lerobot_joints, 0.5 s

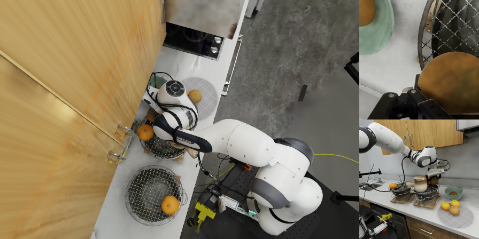R joints -7 14 9 -112 16 139 -68, 666 47 374, 23 21 -95, -84 53 -8, 67. Camera 353 220 1510, 18 -20 -96, -76 -65 0
{"j1.pos": -7.3, "j2.pos": 14.3, "j3.pos": 8.7, "j4.pos": -111.5, "j5.pos": 16.0, "j6.pos": 139.3, "j7.pos": -68.2, "grip.pos": 77}

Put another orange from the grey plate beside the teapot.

{"j1.pos": -7.5, "j2.pos": 14.4, "j3.pos": 8.7, "j4.pos": -111.4, "j5.pos": 16.7, "j6.pos": 138.7, "j7.pos": -68.5, "grip.pos": 100}
